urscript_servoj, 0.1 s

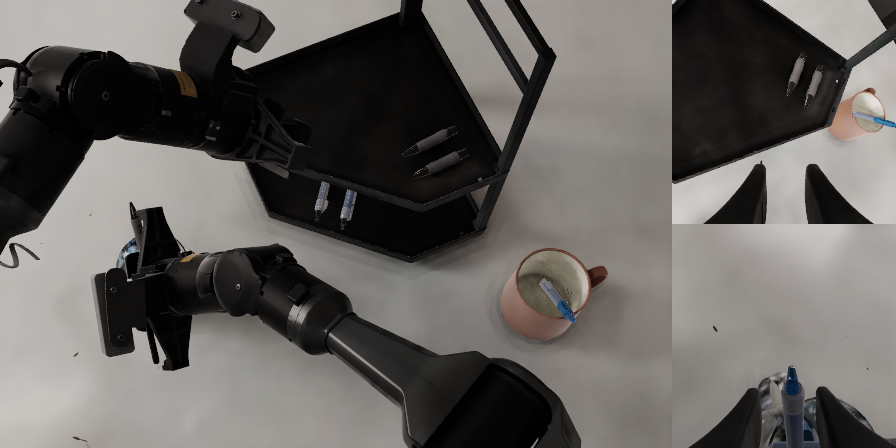R joints 60 126 -94 46 27 -94, 258 224 98, 9 71 -70, 88 27 39, 31. L joints -22 93 -92 -30 61 13, 362 53 305, 33 -58 -74, -53 -77 36, 23. Camera 3 -32 980, 38 5 -92, 12 -99 0
servoj([1.0409, 2.1920, -1.6461, 0.7984, 0.4629, -1.6492]) # right
rq_move(176) # right
servoj([-0.3857, 1.6149, -1.6064, -0.5300, 1.0670, 0.2310]) # left
rq_move(197) # left

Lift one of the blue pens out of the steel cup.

servoj([1.0416, 2.1895, -1.6432, 0.8107, 0.4477, -1.6659]) # right
rq_move(175) # right
